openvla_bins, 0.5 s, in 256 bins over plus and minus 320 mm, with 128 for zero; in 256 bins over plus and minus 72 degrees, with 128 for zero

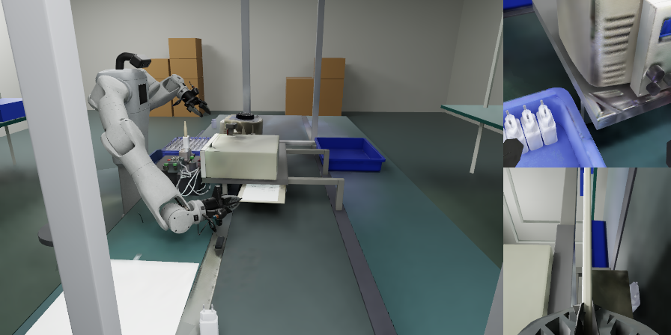R -38 119 1292, 82 -18 54, 0 95 31, 4. L -256 -299 1957, 72 68 -16, -46 28 -84, 82. Camera 624, -1 -95 -32

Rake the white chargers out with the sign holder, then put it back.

134 119 166 132 124 127 0 128 128 128 128 128 128 255
